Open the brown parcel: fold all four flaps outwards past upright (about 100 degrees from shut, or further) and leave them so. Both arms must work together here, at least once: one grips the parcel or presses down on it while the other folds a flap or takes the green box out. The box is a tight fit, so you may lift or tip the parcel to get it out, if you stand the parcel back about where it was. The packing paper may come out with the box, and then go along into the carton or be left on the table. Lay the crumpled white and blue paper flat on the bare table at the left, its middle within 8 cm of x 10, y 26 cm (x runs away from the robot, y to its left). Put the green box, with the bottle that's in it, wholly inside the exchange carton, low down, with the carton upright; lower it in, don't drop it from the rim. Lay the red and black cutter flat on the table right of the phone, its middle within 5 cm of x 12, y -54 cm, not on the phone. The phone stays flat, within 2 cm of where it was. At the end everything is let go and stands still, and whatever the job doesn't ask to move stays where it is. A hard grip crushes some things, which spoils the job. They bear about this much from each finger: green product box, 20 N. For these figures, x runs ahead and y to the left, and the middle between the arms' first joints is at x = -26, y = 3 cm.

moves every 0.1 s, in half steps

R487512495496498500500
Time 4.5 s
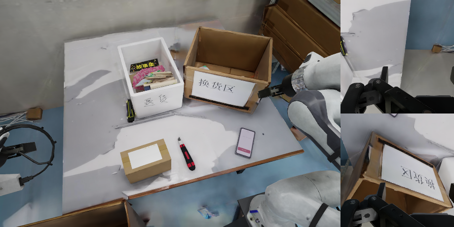C557 R591659375487588546403500474088e619618227 L378660318487588546404500472088e433617177

R473524492492498499500
R439556482481494499472
R404584471470492500472
R377606463462492499473
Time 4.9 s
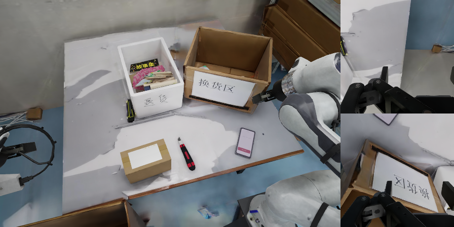C557 R584667372487591539404499471066e620615230 L378660318487588546404500472088e433617177

R363618460458492499489
R361622461454492498500
R360622463453492500500
R362624468453492500500
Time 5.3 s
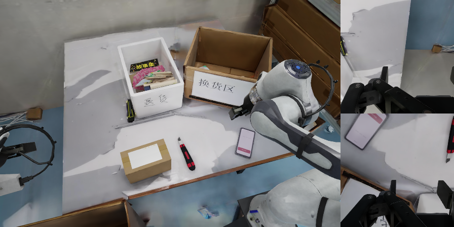C557 R565686364487597518406494466060e620605243 L378660318487588546404500472088e433617177

R364624471453492500500
R367626474460494498500
R368630477467496498500
R373638479477498500500
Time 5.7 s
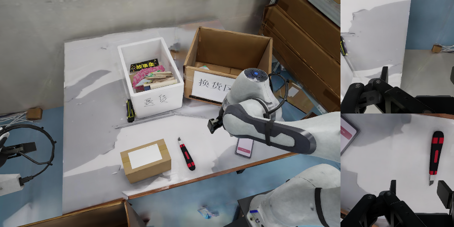C557 R547705359488599500408489463060e612593265 L378660318487588546404500472088e433617177

R379642477485500501500
R385648477489502500500
R390650474494504500500
R396650476494504500500
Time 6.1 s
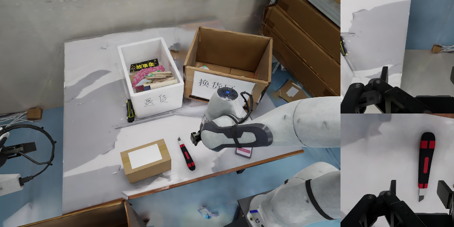C557 R532727355488599497408488462060e599590286 L378660318487588546404500472088e433617177

R398650477493504502500
R416622484493504502500
R431594490493506502500
R454554498495506502500
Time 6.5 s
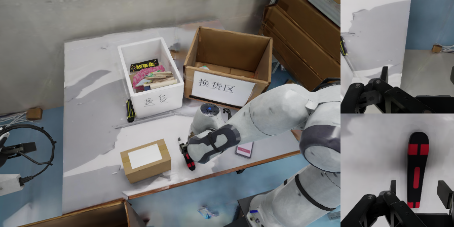C557 R522746352489599495408488462060e584593304 L378660318487588546404500472088e433617177

R470522502497506503500
R480500501
R485492499
R490490498
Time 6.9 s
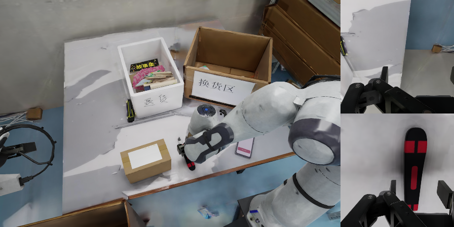C557 R520748352488599495408487463060e581595308 L378660318487588546404500472088e433617177

R491492497
R493492495
R495494496
R499494497
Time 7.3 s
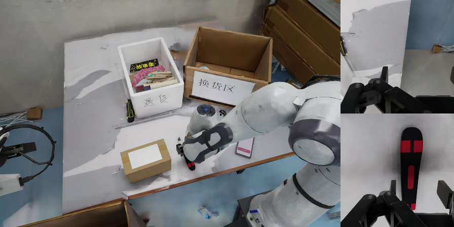C557 R519748352487599494408486464060e581595308 L378660318487588546404500472088e433617177

R501494498
R502494501
R502494501
R503496499
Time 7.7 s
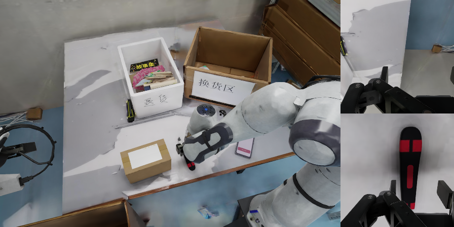C557 R518747352487599495408486465060e581595307 L378660318487588546404500472088e433617177

R503498499
R503498497
R503500497
R506500496
R506500496
R506500496
R503500497
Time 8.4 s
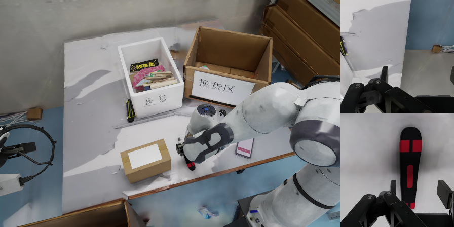C557 R519747352487599495407486465060e581595307 L378660318487588546404500472088e433617177

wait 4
R503520499500498500500
R503536497500494500500
R503538499
R497548501
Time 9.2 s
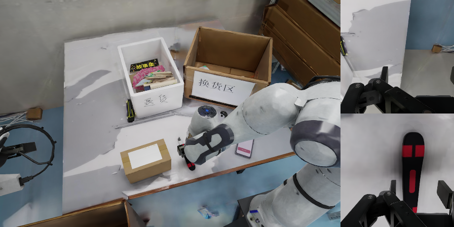C557 R520748350488599494408487464060e581595307 L378660318487588546404500472088e433617177

R493554506
R493556508
R492554510
R490550509
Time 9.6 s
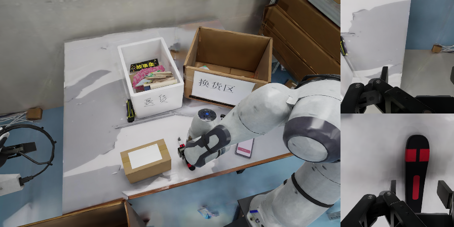C557 R521753350488599494408487464060e579597310 L378660318487588546404500472088e433617177

R490546511
R487540512
R486534514
R484530513
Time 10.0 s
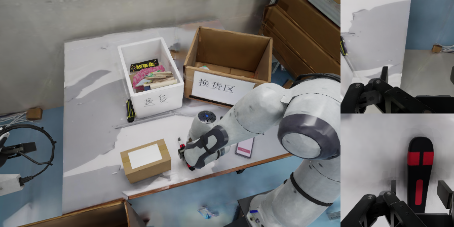C557 R521755350489599494408487464060e577598312 L378660318487588546404500472088e433617177

R484522513
R486516514
R486514514501496503460
R486516514501496503460
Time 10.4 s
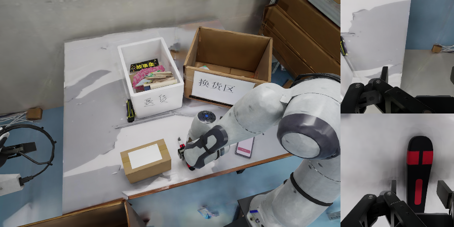C557 R521755350488599494408487464051e577598312 L378660318487588546404500472088e433617177

R487516512501496503460
R489516513499496502460
R489516513499496502470
R489516513499496502470
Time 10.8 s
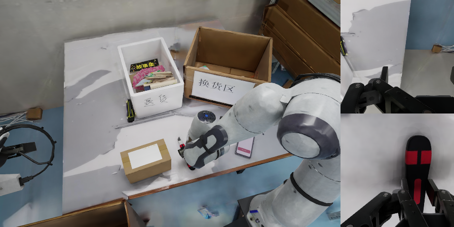C557 R520755350488599495408487463031e577598312 L378660318487588546404500472088e433617177

R490516511499498502470
R492516510
R495516507
R499516504
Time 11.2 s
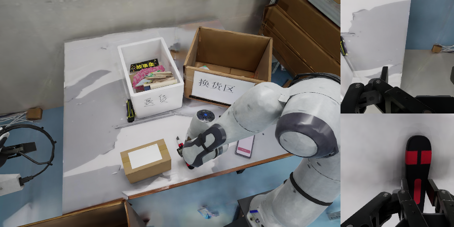C557 R519755351487599495408486462031e577598313 L378660318487588546404500472088e433617177

R501516503
R502516501
R502516501
R502516501
R502516501
R502516501
R502516501
R502516501
R502516501
R502504501
R502490501
R510460502
R518430504
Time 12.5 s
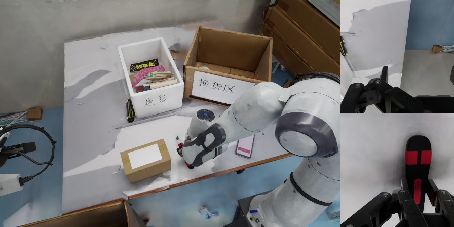C557 R519755351487599494408486463031e577598313 L378660318487588546404500472088e433617177

R563422515501504498490
R608420525503508499490
R657432530503512499490
R688448529503514499490
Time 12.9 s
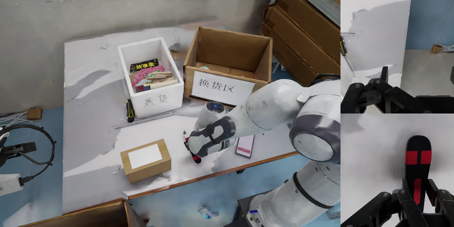C557 R531749357487599494407486466031e584595308 L378660318487588546404500472088e433617177

R700458525503514499490
R697464521503514499490
R689466519500516500490
R681466518499516502490
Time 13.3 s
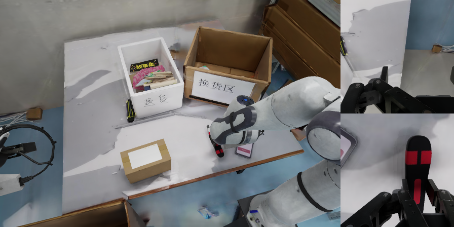C557 R560747365488599496404487474031e594592304 L378660318487588546404500472088e433617177

R677466518499514502490
R677466518501514503490
R675468518502512501490
R673470517502512501490
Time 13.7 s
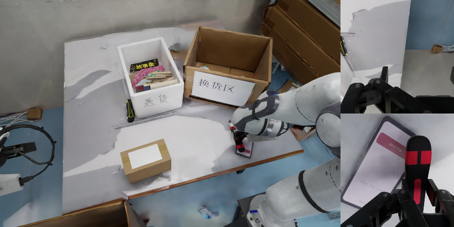C557 R588746371487599497402487483031e601591303 L378660318487588546404500472088e433617177

R670470518500512500490
R666470523499512502490
R660476529499512502490
R657486532498512499490
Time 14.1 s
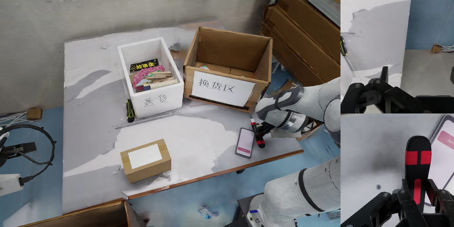C557 R614744376486599500401486491031e607591304 L378660318487588546404500472088e433617177

R631518525496506499490
R608548519
R571560511494498500490
R543558510494498500490
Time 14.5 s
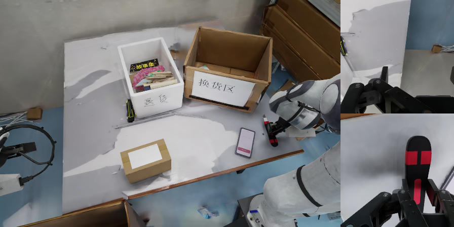C557 R631749378486599500401486492031e609594313 L378660318487588546404500472088e433617177

R523544508
R506526507
R498510506
R494500504
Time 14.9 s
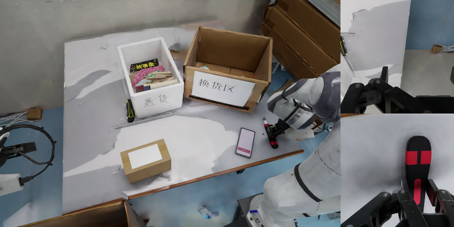C557 R633755379487599497401487492031e609597321 L378660318487588546404500472088e433617177

R495494502502502501530
R496494500502502501530
R496494500502502501530
R494494498501502503521
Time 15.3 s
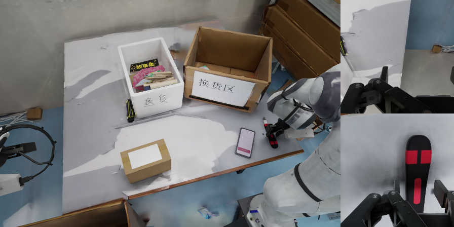C557 R633755380487599498401487492056e609597322 L378660318487588546404500472088e433617177

R494494498501502503509
R496494499
R497494497
R497494497
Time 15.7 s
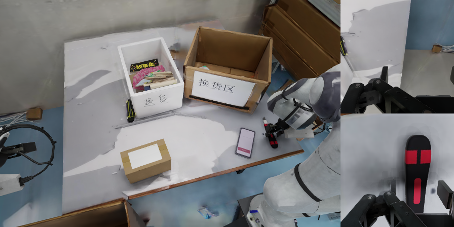C557 R633755380487599498401487493060e609597321 L378660318487588546404500472088e433617177

R494494498
R494494498
R494494498
R496494499
R497494497
R497494497
R497494497
R497494497
R497494497
R497496497
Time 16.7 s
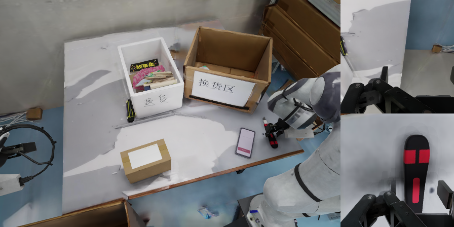C557 R633754380486599499401486493060e609597321 L378660318487588546404500472088e433617177

R499496497
hold
hold
hold
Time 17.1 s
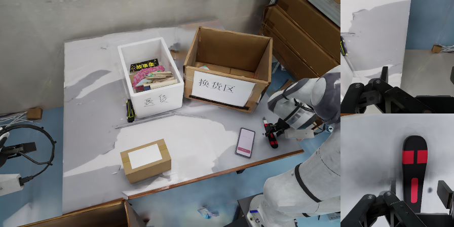C557 R633754379486599499401486493060e609597320 L378660318487588546404500472088e433617177

hold
hold
R502482501 L510508502499500497460
R502464501 L520514503497500497460
R481430495498498499500 L549534505494500493460
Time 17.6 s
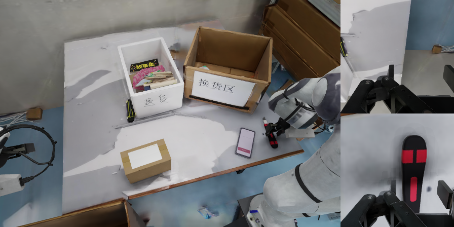C557 R633752379485599499401485492060e609596317 L379661318487588546404500472064e433617177

R459400491498496499500 L578550509490500488460
R403404481499494502460 L601564514487500484460
R353420471501490503460 L610572513485502482460
R323440460500488504460 L612574514485502482465
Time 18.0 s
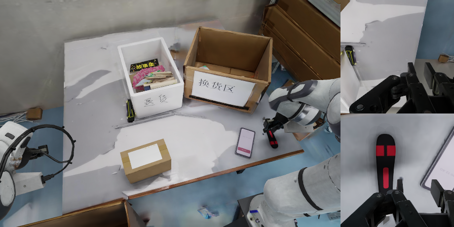C557 R619739378482598497402482488035e609591302 L391670319493591541404504473014e431617178

R314456455499486502460 L612574514486500480481
R318462456499486502473 L612574514486500480491
R323464460499488502482 L610572515485500482500
R321462464499488504500 L608572519485500482500
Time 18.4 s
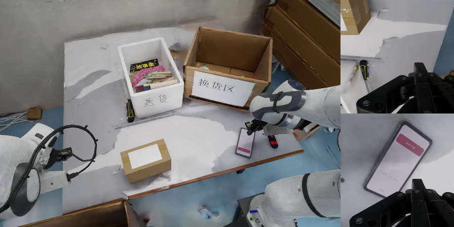C557 R592734371480598495404480480001e606590289 L407681320501594533404511473000e426613180

R319460465498490506500 L609574521485500482500
R316460466500490506500 L609576521485500482500
R314460468500490506500 L609576521485500482500
R314462468497490508500 L610576519485500482500
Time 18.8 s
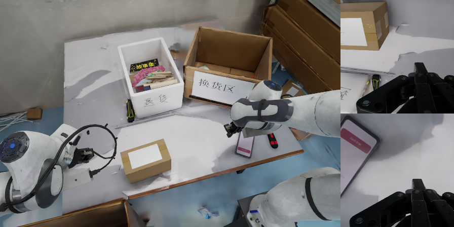C557 R565728365478597493407477472001e605589284 L423691322509596527405517473000e421607187

R311462469497490508500 L610576519485500482500
R310464473497494508500 L610576519485500482500
R307468474496496505500 L610578519485498482500
R305478473 L610578519485498482500
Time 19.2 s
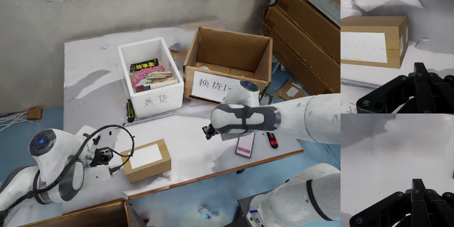C557 R538722359474596493410473466001e603589283 L438702323518596520407523472000e417599199

R301488473 L612576520483498483500
R300500475494504500500 L609572521483500483500
R301508480494504500500 L609568523485500484500
R334516488494504498500 L589556524488498487500
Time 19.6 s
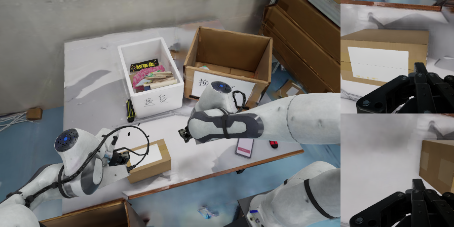C557 R513717353474596492410473466001e597590287 L453713324526596513409529470000e416592215

R367520496494504498500 L571544522491500490500
R414524507497504497500 L544526518494500493500
R448524513 L529510515498500495500
R468522512 L517500513
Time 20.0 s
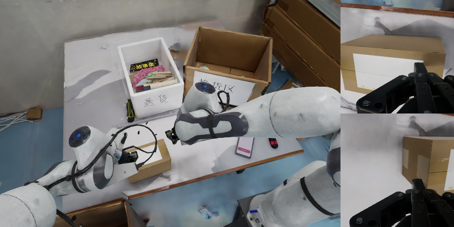C557 R502718352473596490410471467001e592590293 L459718326528596509410529468000e417590226

R475518510 L514494509
R478516509 L512494507
R478514507 L511496506
R483514505 L509496505
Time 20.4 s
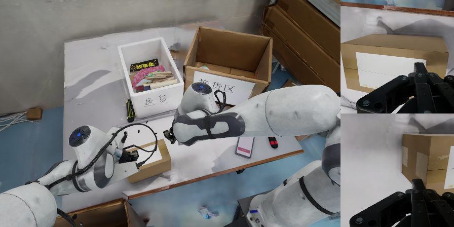C557 R500719353475596491409473467001e590591295 L460717326529595510410530468000e417590226

R490510503 L505498504
R497506503 L504500501
hold
R504494500
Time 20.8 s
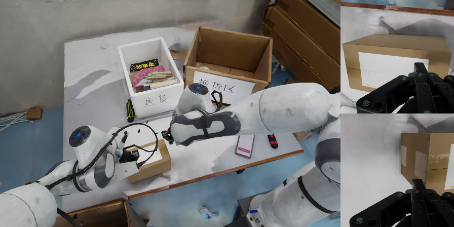C557 R498721354475596490409473468001e588591297 L460717327529595510410531469000e417590226

R504494500
R505494498
R505494498
R505494498
R505494498
R505494498
R505494498
R506494496
R506496496
R506498496
